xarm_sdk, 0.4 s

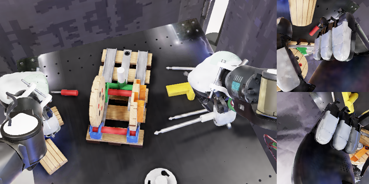R 404 -159 87, -26 26 -93, -97 -8 24, 11, tips 33 87 68, 33 51 74, 25 75 6, 39 75 -6, 52 74 -22. L 529 187 43, 6 -25 -97, 97 22 0, 60, tips 21 -110 72, 20 -26 75, 23 -72 9, 39 -70 -3, 56 -67 -12. Camera 171 74 698, 47 -14 -87, -29 -96 0
right.set_servo_cartesian([403.8, -158.9, 86.9, 165.5, 15.6, -89.0])
right.set_gripper_position(101)
right.move_thumb(33.3, 87.4, 68.3)
right.move_index(33.3, 50.6, 73.6)
right.move_middle(24.6, 74.8, 6.2)
right.move_ring(39.4, 75.1, -6.1)
right.move_little(52.2, 74.2, -22.3)
left.set_servo_cartesian([528.7, 187.2, 42.5, 179.9, 15.1, 102.8])
left.set_gripper_position(539)
left.move_thumb(21.5, -110.4, 71.6)
left.move_index(20.0, -26.3, 74.5)
left.move_middle(22.7, -72.2, 8.8)
left.move_ring(39.3, -70.5, -3.2)
left.move_little(55.8, -67.1, -12.2)

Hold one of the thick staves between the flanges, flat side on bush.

right.set_servo_cartesian([407.7, -165.8, 100.4, 158.8, 14.3, -104.1])
right.set_gripper_position(0)
right.move_thumb(33.3, 87.6, 68.3)
left.set_servo_cartesian([528.6, 187.1, 42.4, 179.9, 15.1, 102.8])
left.set_gripper_position(593)
left.move_thumb(21.5, -110.1, 71.5)
left.move_index(20.0, -26.6, 74.5)
